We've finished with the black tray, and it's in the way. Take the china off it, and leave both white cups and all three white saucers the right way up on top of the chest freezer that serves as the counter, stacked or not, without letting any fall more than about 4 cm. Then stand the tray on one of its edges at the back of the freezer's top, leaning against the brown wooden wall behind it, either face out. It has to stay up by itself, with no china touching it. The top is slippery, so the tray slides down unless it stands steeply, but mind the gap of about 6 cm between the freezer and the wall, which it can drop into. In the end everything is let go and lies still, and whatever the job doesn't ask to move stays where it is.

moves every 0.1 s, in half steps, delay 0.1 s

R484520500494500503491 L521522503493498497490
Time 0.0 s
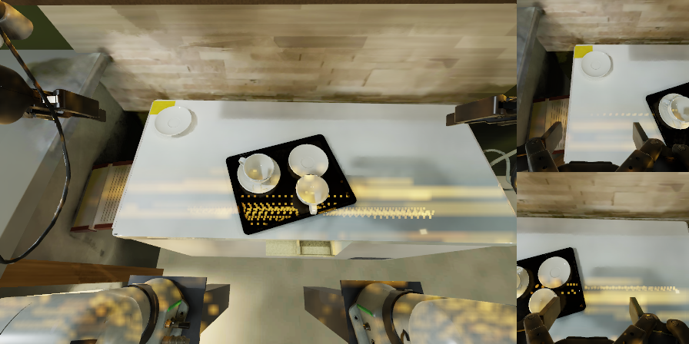C564 R599582316502588547600498499088e577533166 L417580319502588547600499497088e428535168

R467538499486498504491 L539544506487496494490
R451554499483498507492 L560564509483492492491
R437562501479498507491 L575574515478492489490
R432564502477498509492 L582576520478490489491
R432564502475498510491 L580574523478490489490
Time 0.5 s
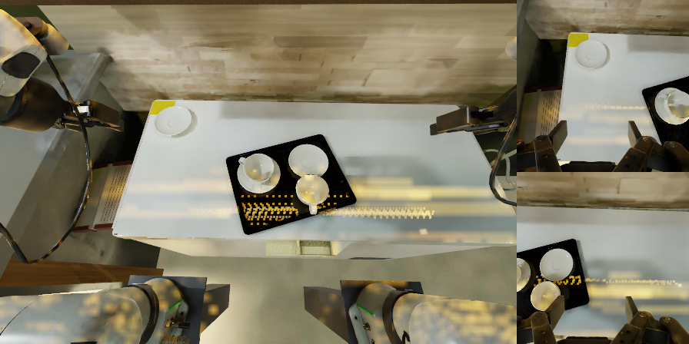C564 R594589315500592540600499501075e578530169 L423589319503592540600496500073e428531171

R434564502475498512490 L578574525478490487489
R434564502475500512490 L578574523478490487489
R436564501475500510491 L578572523480490487490
R436564501475500510489 L580572523478490487489
R438562503475500510490 L580570523478490487490
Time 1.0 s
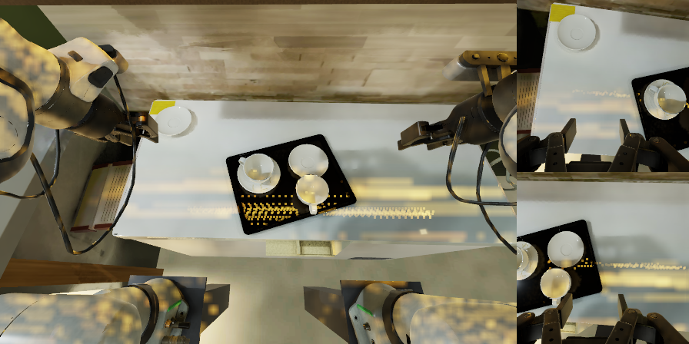C564 R585601315496596528600504503061e581523177 L434601320507595529599491506058e426522182

R438560507475500510490 L582568524478490487490
R441560511473500510489 L583568526478490487491
R441560513473500510490 L583568528478490487492
R442562515473500510490 L583568528476490487492
R444564516475500510500 L583570528478490489500
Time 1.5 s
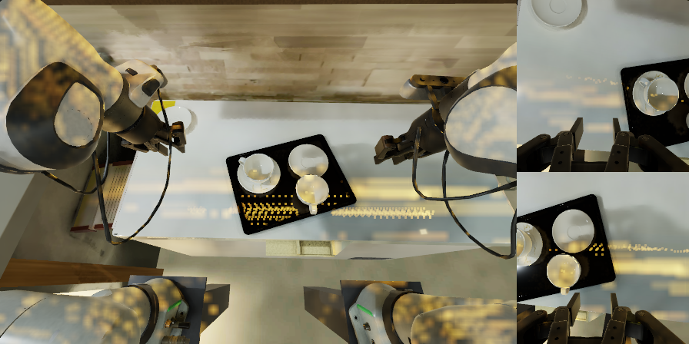C564 R575616313490599510599509504042e584514191 L448616322513598515598485513040e426512199

R444566516477502509500 L585570528478490489500
R446566516479502509500 L585572528480490489500
R447566514481502507500 L587572526480490489500
R449568514481500507500 L585572526480490489500
R451568513481500507500 L585572526478490489500
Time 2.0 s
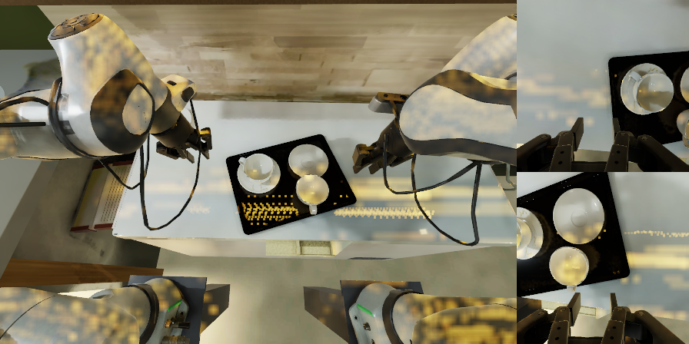C564 R568629313486599496599514504041e584507209 L460630324518598504596482520040e428506219

R453572513481500509500 L585572526478488489500
R457574512481498509500 L587574528478488489500
R462570514481498509500 L583570526480488489500
R470552515485498506500 L566554523487492492500
R474544516489498506500 L560546521489492492500
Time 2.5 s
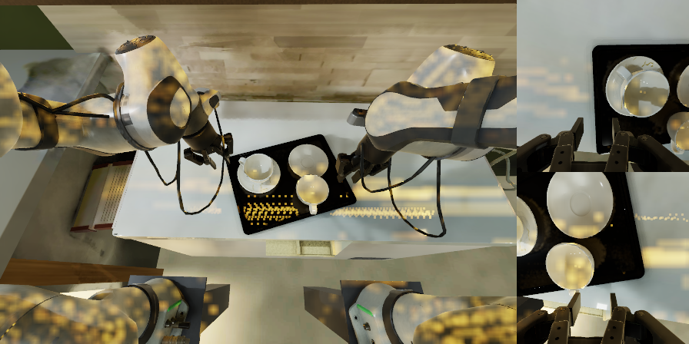C564 R562643312483597484598518502041e583505227 L472643326523597492594480527040e432506239

R476536516491498507500 L553538518489492494500
R478532513493498507500 L549530517491492493500
R479526511493498507500 L547526515493492493500
R481522511495498507500 L542524514493492493500
R481518511495500507500 L538520513495494495500
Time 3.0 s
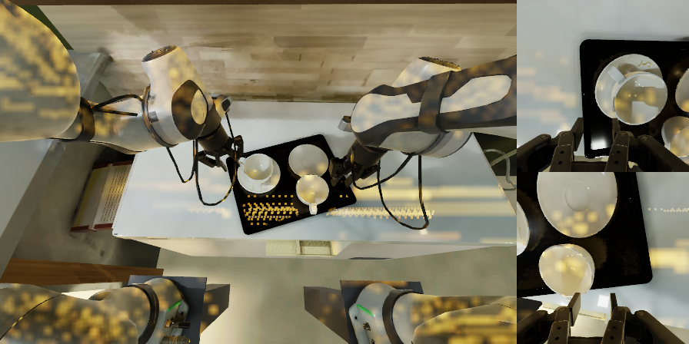C564 R560650313481596477598519502041e581506239 L478649327526596486593479531040e435508251

R483516511497500505500 L534518511495494495500
R483514511497500505500 L532516511495494495500
R483514511497500505500 L532516511495494495500
R483512511497498507500 L532514511495496497500
R485508510 L530510510
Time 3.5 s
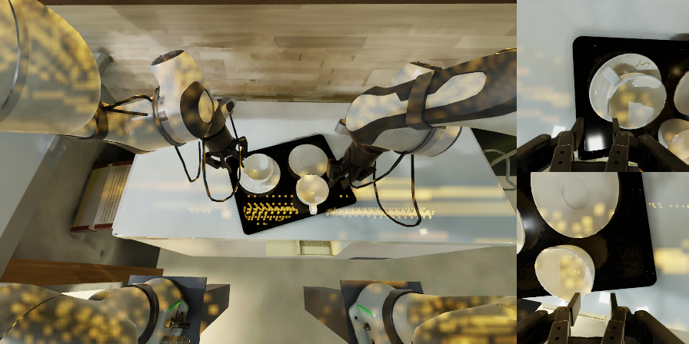C564 R559654313481595474598520501041e580507244 L481653328528595484592479533040e436509255

R485504510 L525506508
R487500510 L521504507
R487498510 L519500505
R491496509 L517500506
R495498505 L517500506
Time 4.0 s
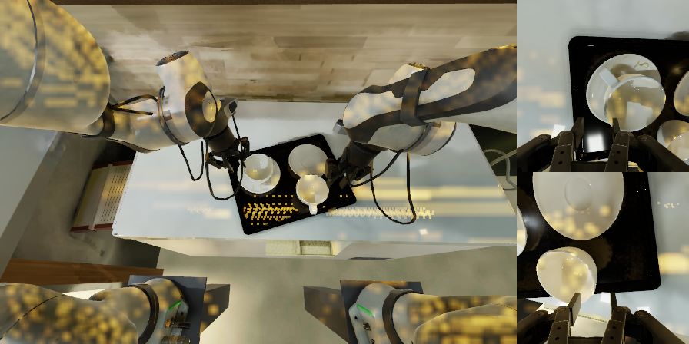C564 R558655314479594474598522502041e580507247 L482654329528595483592479533040e437510257

R496498503 L517500504
L517500504
L517500504
L517500504
L517500504
L517500504
L513500504
L507502503
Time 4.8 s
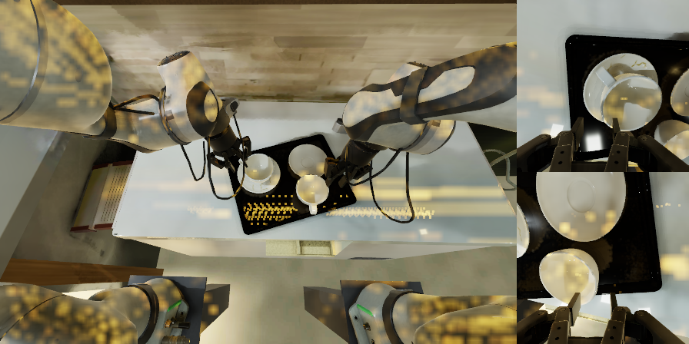C564 R557655314479594474597523502041e580507247 L484653329529594483592478534040e437510257

L503500504
hold
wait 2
R496522499 L506524501
R492544499 L510546502
R488564500 L515566504
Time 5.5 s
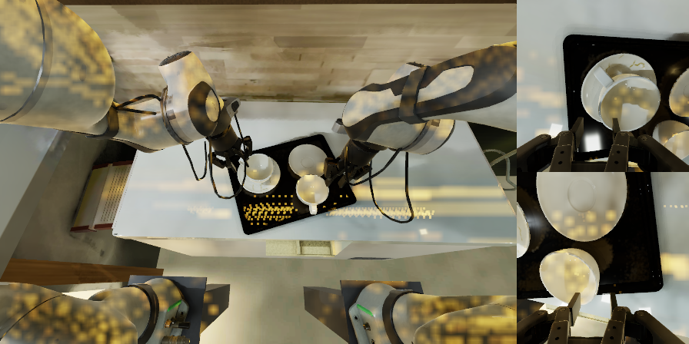C564 R557655314478594474597523502041e580507247 L485654329529594483591478534040e437510258

R486578502 L517580504
R488570502 L515568506
R490556503 L511552508
R493532507502500498460 L507530509504504497460
R495514509504500497460 L503510508504504497460
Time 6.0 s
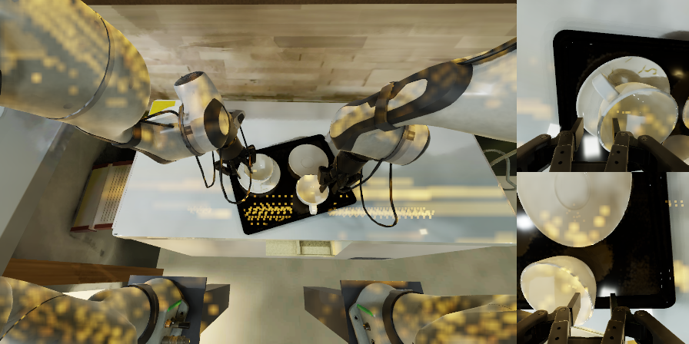C564 R555666313478593472597523501041e577511257 L487666329529594482591479537040e441515267

R495502509504500499460 L501500506504504497461
R497498507504500499474 L501496504504504497475
R496498503504500499490 L498496502504504497490
R498498502504502499492 L493496495502506498494
R498498502504502499492 L493496495502506498495
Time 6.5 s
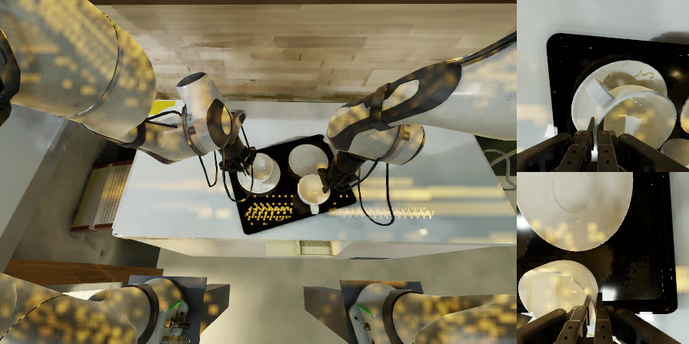C564 R555668314478593472597523501008e577512259 L488667330529594483590479537006e441516269

R498498502504500499492 L493496497502506498495
L493496497
L493496497
L493496497
L493496497
R498494502 L493488497
R500488502 L493482497
R500480502 L493466495
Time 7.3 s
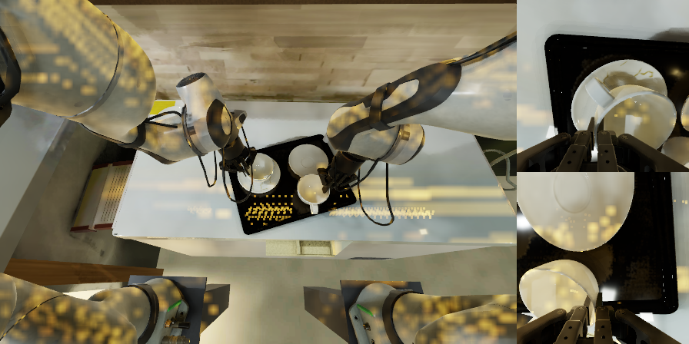C564 R554667314478593472597523502008e577512259 L488667330529594483591478535006e441516269

R502470502 L495448495
R502454500 L495426495
R504438499 L495408497
R503442495 L492420497
R507452493 L488440498
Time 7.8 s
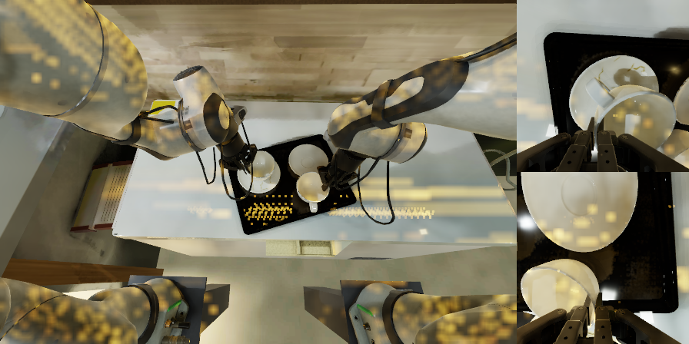C564 R553665315477594473597524502008e577511257 L489661330531593482591476534006e440514266

R511466490 L483462494501496506495
R514478488499502494493 L480478491501496506495
R516482485499502494493 L480484489499498506495
R514484488 L480482491501498506495
R512486488 L483482492501498506495
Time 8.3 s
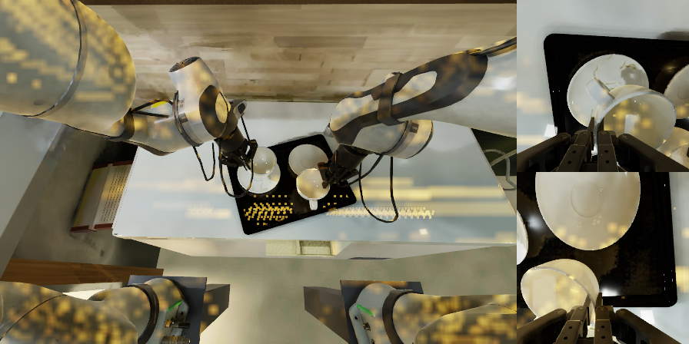C564 R553661316477594474597524502008e578509254 L490657331532593483591475534006e439512263

R512486488 L483482492501498506495
R512486488 L483482492501498506495
R512486488 L483482492501498506495
R512486488 L483482492501498506495
R512486488 L483482492501498506495
R510488488 L485484494
R507490493 L489488494
R503494495 L493492495
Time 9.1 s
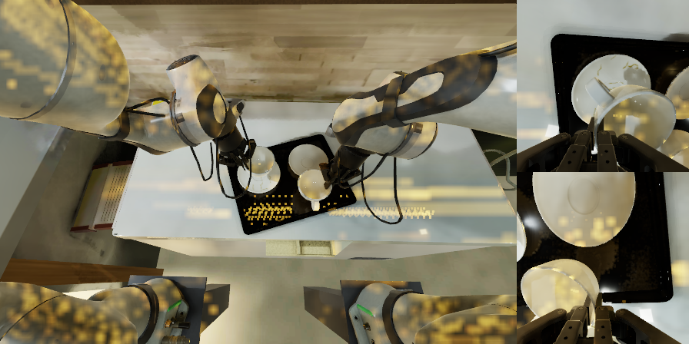C564 R554660314478594474597523502008e578509252 L488656330530594484591477535006e439511261

L495496497
L496498499
hold
hold
hold
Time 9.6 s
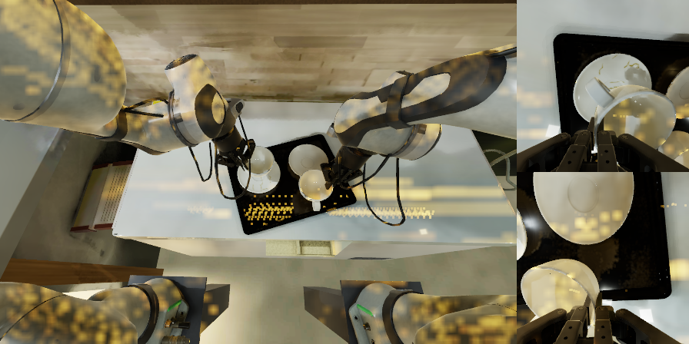C564 R555659314478594474597523502008e579508251 L488655330530594484591477535006e438511260

hold
hold
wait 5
R522502501 L473502492
R546504499 L443504486
R566504496 L418504478
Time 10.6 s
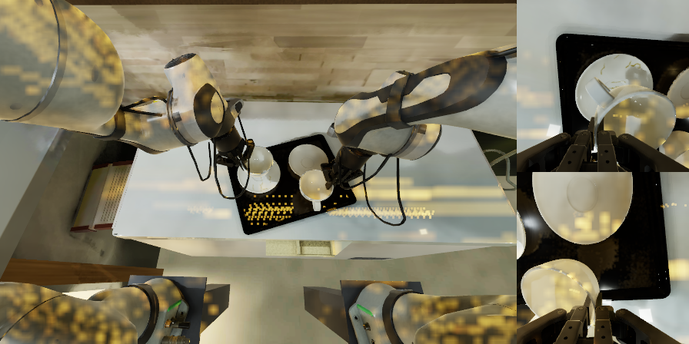C564 R556659314479594474597522502008e579508251 L486655330530594484591478535006e438511259

R558502495 L426502479
R560502493 L422500475
R562500493 L422500475
R570500492 L413502472502506498495
R556500494 L430500478502506498495
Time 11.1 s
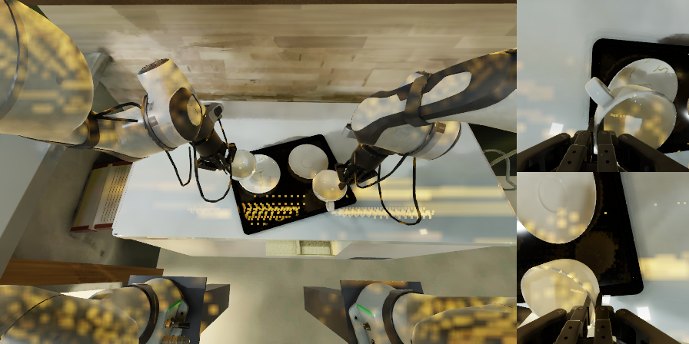C564 R567660314479594474598521500008e581508251 L472656326529594483590478537006e435509256

R557498492 L426500477
R559498491 L424500477504504499495
R568498492 L413502474504506499495
R553498492 L432500478504504497495
R556498494 L428500476504504497495
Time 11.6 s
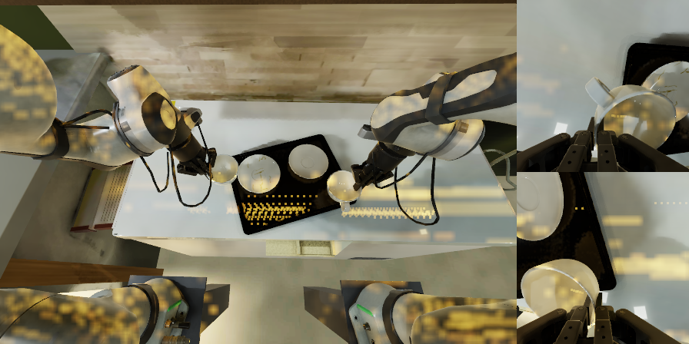C564 R579660313479594474598521500008e584508251 L458657323529594483590479537006e431508252

R560498493 L424500477504506497495
R568498494 L413500474502506498495
R554498496 L432500480
R558498497 L428500480
R561498499 L426500479504504499495
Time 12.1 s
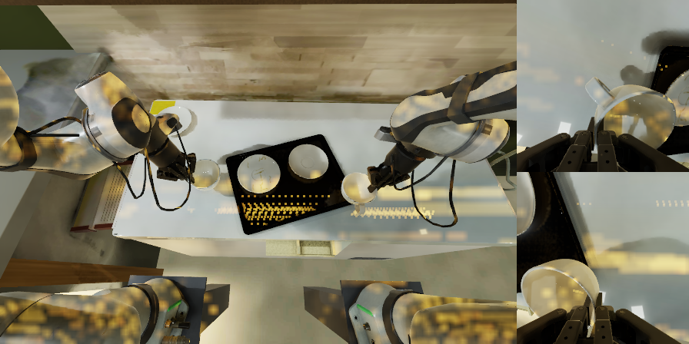C564 R589660311479594474598521499008e586508251 L445658319529594482590479537006e428507250

R569498500 L416500476504506499495
R557500504 L432500480504504497495
R559500505 L430498480504504497495
R565502504 L426498479504504497495
R574506505 L416500476504506497495
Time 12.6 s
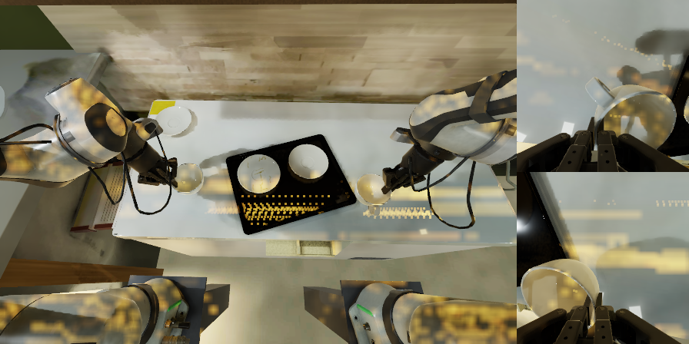C564 R600660310479594475598522499008e589508250 L430658315529594482590479537006e425507248

R561508505 L433500482504506497495
R563510505 L428500480504504497495
R567510504 L426500481504506497495
R576510505 L416502478504506497495
R563508505 L433500482504504497495
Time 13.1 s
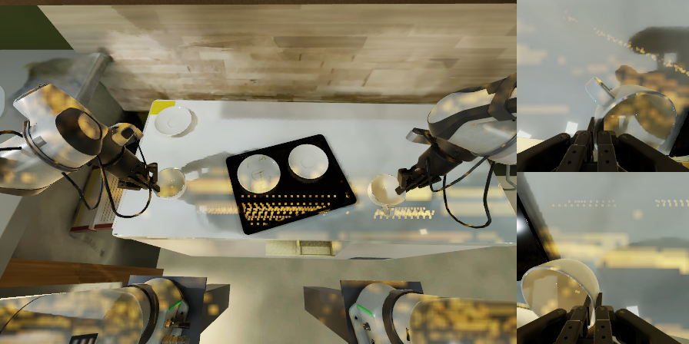C564 R611659309479594475598522499008e591509251 L416659311529594482591479537006e422507247

R563512505 L429502482504504497495
R563516505 L425502483504506497495
R567518504 L413504483504506499495
R555516504 L430504490504506497495
R543530506 L434520494
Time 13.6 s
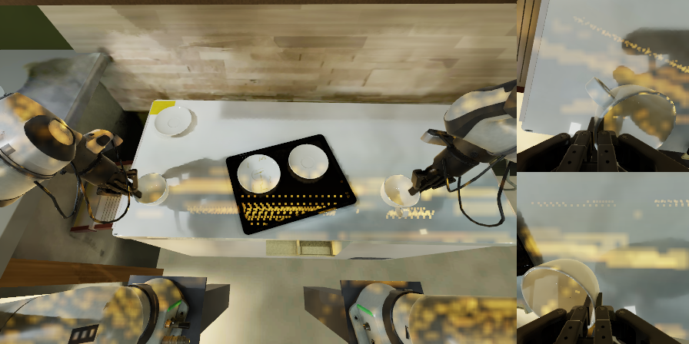C564 R621660309479595475598522499008e594510254 L402659307529594483590478537006e419507246

R529544506 L437538495
R519546507 L451552499
R516544510 L462564504
R512536512 L473562510
R509530517 L482558515
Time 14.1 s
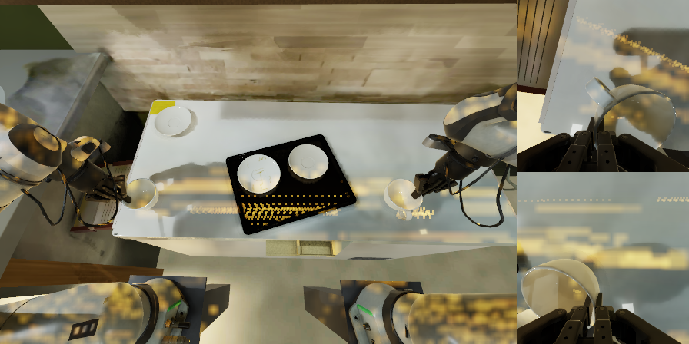C564 R625665307479594473598522500008e595513259 L395662303530594484591477536006e417508249

R507522517504498501527 L487544518502502500529
R505516518505498503527 L491532522502502500529
R505514518505498503527 L493524523504502499529
R503512518505498503516 L495522523504502497518
R502514516 L497524519504502497505
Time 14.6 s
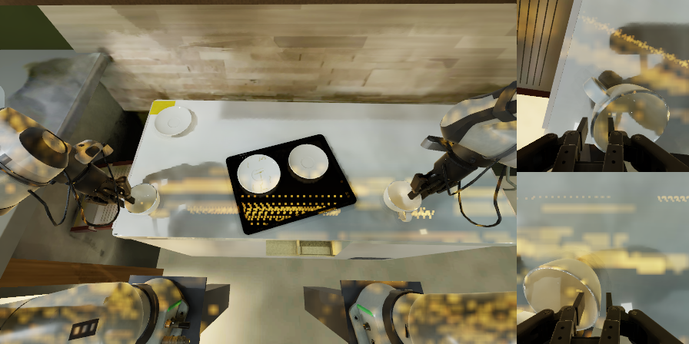C564 R626667308480594472598521500033e596513261 L393665303529594482591479535031e416509253

R502514514 L498524516
R500514514 L498524516
R500514514 L498524516
R500514514 L498524516
R502514512 L498524516
R502514512 L498524516
R502514512 L498524512
R501514510 L497522508
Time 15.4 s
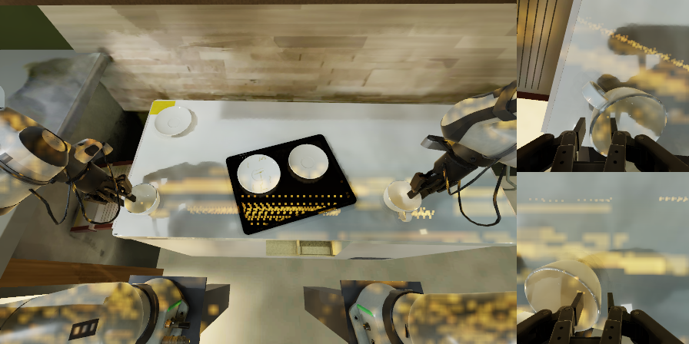C564 R626667308480594473598521501034e596513261 L393666305530594484591477535034e416509254

R501514510 L499518504
R508490511 L492480499
R514466510 L485444496
R514444510 L507422503501504496500
R511424508503500504500 L527404506503508493500
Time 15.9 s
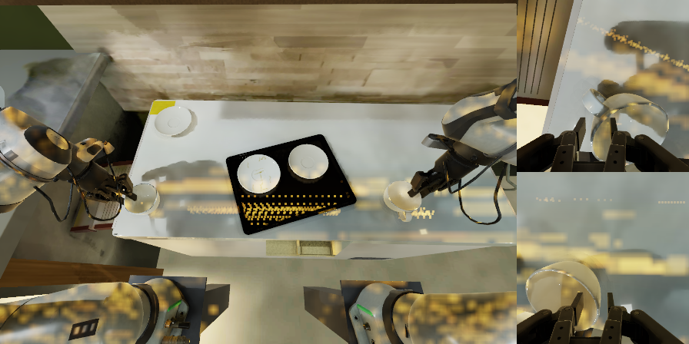C564 R627665309479594473598522501034e596513261 L392666307530594483591477534034e416510256

R488430512505504507495 L555412514504514489493
R466442517510510511495 L573430517506518489493
R446458520510514513495 L590450521506520487494
R450476516508514511500 L573468515504516489500
R438488517508514511500 L577478517504514487500
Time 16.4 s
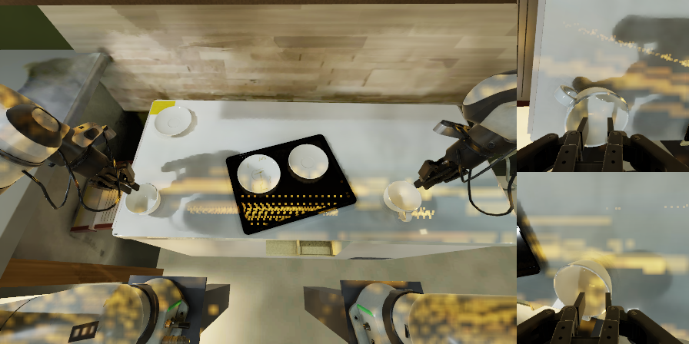C564 R624655313474594477596527498029e594510254 L402656312535592483592470525027e418508249

R430492518508516513500 L578482521504514487500
R419494524510516515500 L589482527506516485500
R436494518508514511500 L570484522504514487500
R436496520510514511495 L572492524504516485500
R434500522512516510495 L573498526504518483500
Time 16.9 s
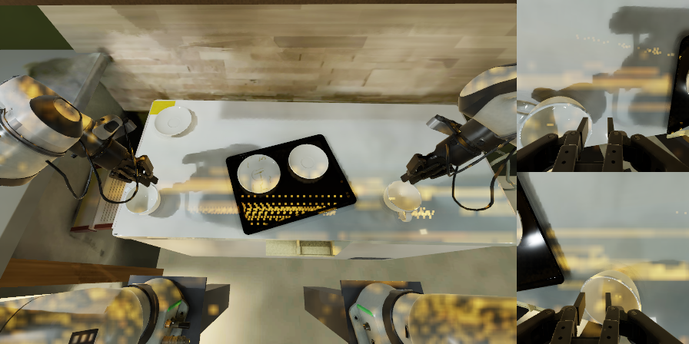C564 R614654317465592483594534492029e593510253 L416654317540590483591462516027e421508250

R427504525512518512495 L581506530503520481500
R442506519511514508500 L564510523502516486500
R442510519512514510500 L567516527500516488500
R440514521514516512500 L571520528502516486500
R433518524516516514500 L580522535502518484500
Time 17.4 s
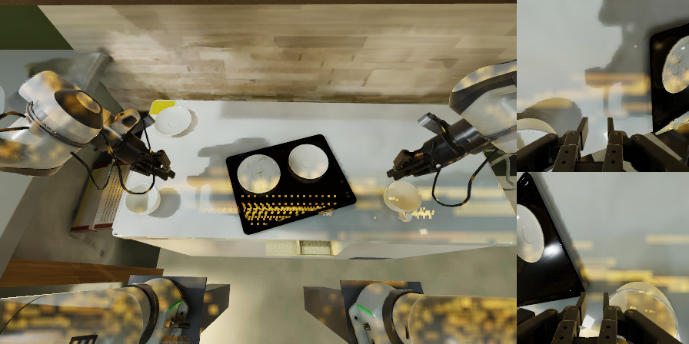C564 R603654321457590491590542485024e592510253 L429654322546587482589454505027e422509255

R450518518514512510500 L562518525500516486500
R448522518511512508500 L565522527500516486500
R447526522512514510500 L569522530502516486500
R437532527512516512500 L580524533504518483500
R454534519509510507500 L562520525502514488500
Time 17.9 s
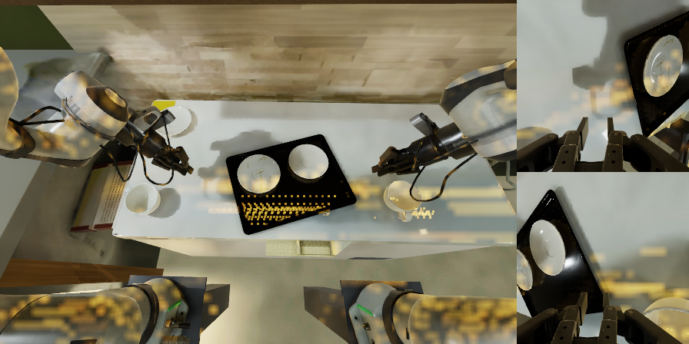C564 R592655326448585502583551480024e591510254 L442658328552583479584446494027e424512263

R454540517509510507500 L565520527500516488500
R451542521509512507500 L567520529502516486500
R443542525512514510500 L578522535504518483500
R458538516507512505500 L561518527502514486500
R456540515507512505500 L565522527500516486500
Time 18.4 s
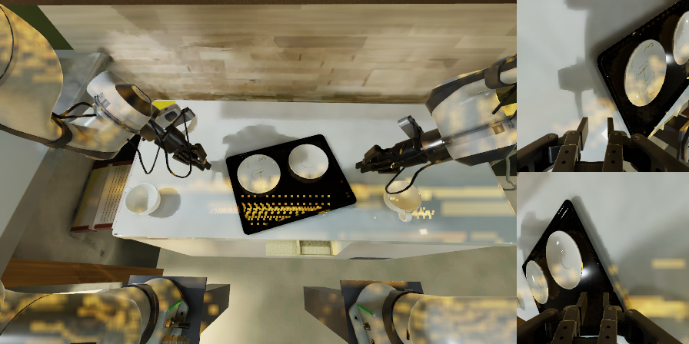C564 R581659331441580511577559477024e590511258 L456661333556579476578440484027e426516272

R454540519507514507500 L569522530502516486500
R448540520509514509500 L574522534502518484500
R459540512507510505500 L563518527502514488500
R467540511507510503500 L554518524500512488500
R471536510504510501500 L546516522501510490500
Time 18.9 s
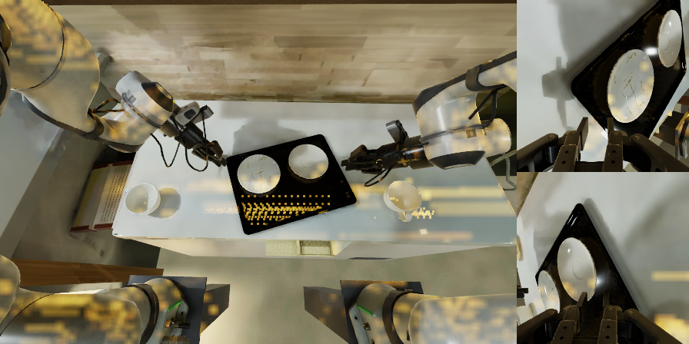C564 R571662335436575519570567474024e589513263 L468665339560575472571434475027e428522280

R475534512504510501500 L541512518501510490500
R479532509504508499500 L535510515501508492500
R483530509504506499500 L530506512501508492500
R489528508504506497500 L526504510501506494500
R491528507504504497500 L522504509501506494500
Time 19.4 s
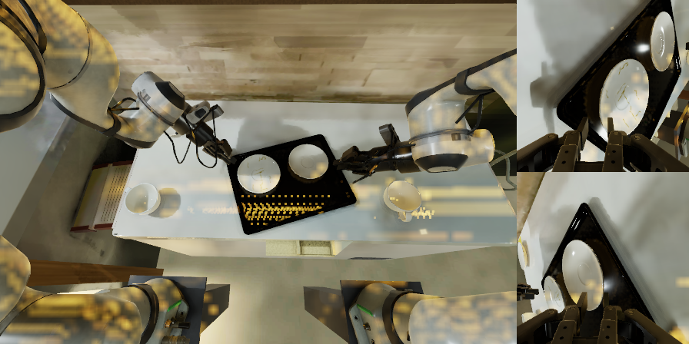C564 R566665337434571525566570473024e588515266 L475668342562573470566431470027e430526285

R493526507502504498500 L519502507499504496500
R493526507502504498500 L519502505499504496500
R491526509 L519502505499504496500
R493526509 L514502502
R497524507 L508502501
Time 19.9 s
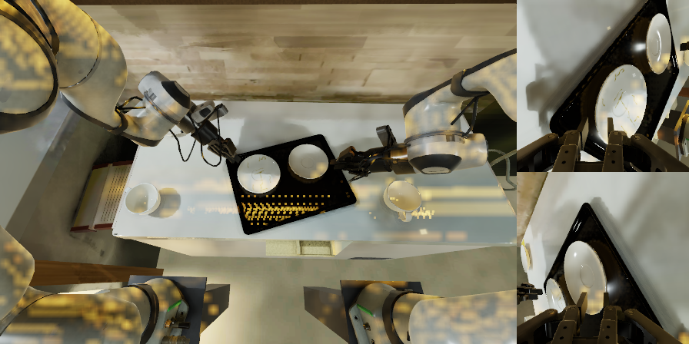C564 R564666338434570527564572472024e588516268 L479669344562572469564430468027e430527287

R501524504
R505522503
R505522503
R505522503 L502496498
R505522503
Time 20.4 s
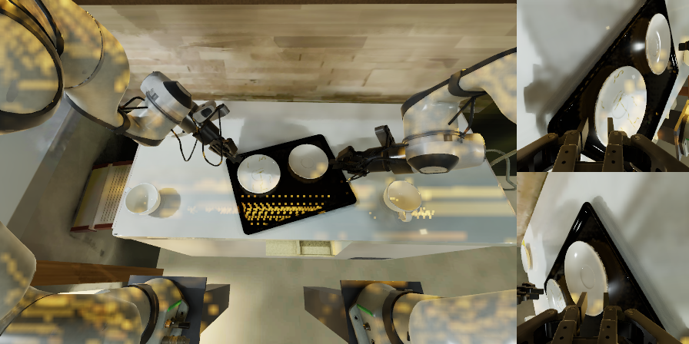C564 R563666338433570526564572472024e588516268 L480669344563571468564430468027e430528288

R504522501
R504522501
R504520501
R504518501
R507516503
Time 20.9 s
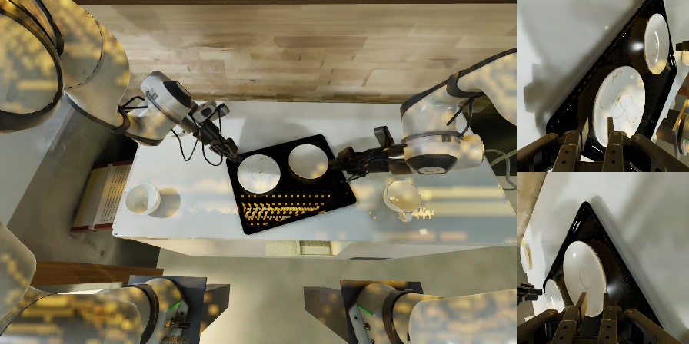C564 R563667338434570527564572472024e588516269 L480669344563571468563429468027e430528288

R506514501
R506514501
R506514501
R506514501
R506514501
R504512501
R502510502
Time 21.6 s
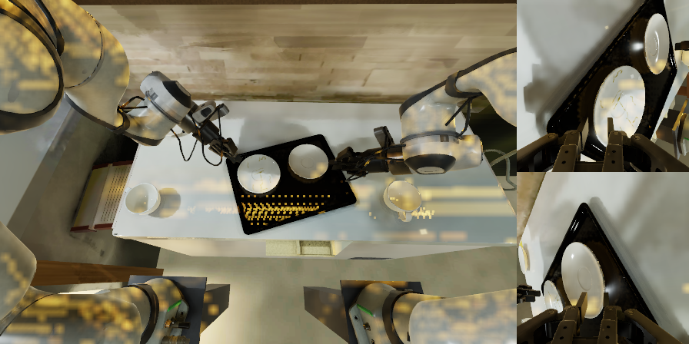C564 R563668338435571527565571472024e588517269 L480669344563571468563429468027e430528288

R502506502
R504502501
hold
hold
hold
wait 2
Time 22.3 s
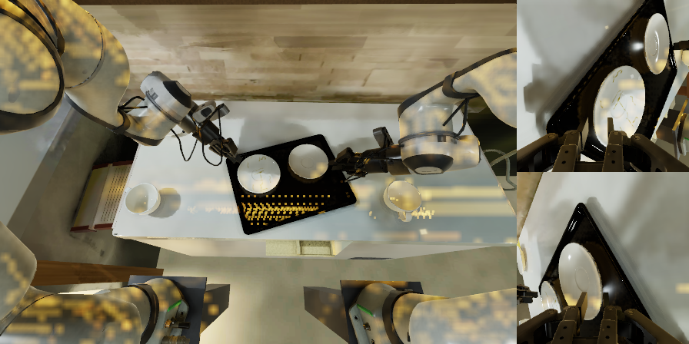C564 R563669339435571527565570472024e587517270 L480669344563571468563429468027e431528288

hold
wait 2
R498510500 L500510500
R498520500 L502520500
R498530500 L502530500
R498536500500502500500 L504536499
